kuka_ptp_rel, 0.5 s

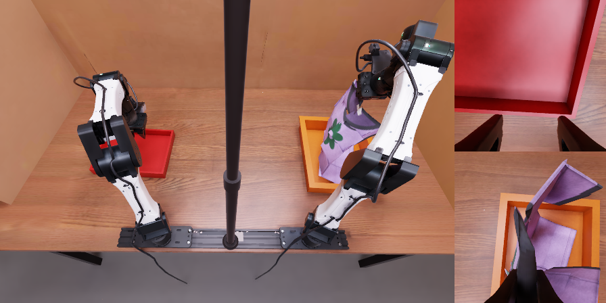R joints -24 98 129 -91 -11 -24, 337 -365 364, 52 -2 -86, 3 -100 4, 11. L joints 19 106 96 -80 0 19, 324 362 162, 0 -1 -100, 0 -100 1, 38. Camera -190 30 845, 55 0 -84, 1 -100 0

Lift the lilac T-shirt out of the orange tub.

R: PTP_REL {A1 11.89, A2 -3.09, A3 -8.66, A4 2.19, A5 5.31, A6 10.59}
R: GRIP(0.0)
L: GRIP(37.9)
